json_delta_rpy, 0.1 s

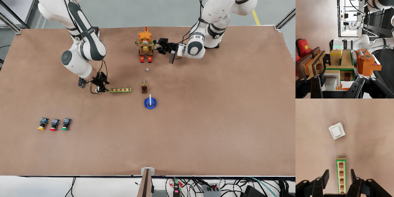R 434 -278 74, 0 25 -97, -100 -2 0, 54. L 133 54 142, -25 -97 0, 1 -1 100, 63. Camera 826 28 928, -33 -2 -94, 0 100 -2

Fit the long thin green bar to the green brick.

{"right": {"position": {"x": -0.3, "y": 0.1, "z": -0.3}}, "left": {"grip": 0.26}}
